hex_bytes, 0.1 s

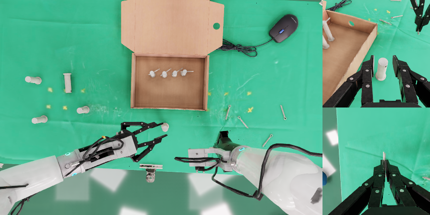R 164 828 -161, -5 100 -9, -9 8 99, 3. L -12 788 -101, 84 48 26, 32 -5 -95, 33. Camera 871, -1 100 -4, 100 1 0

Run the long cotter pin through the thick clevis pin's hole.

8AD8177A384C891A0DFFF82B8587C28F88CA602B1D
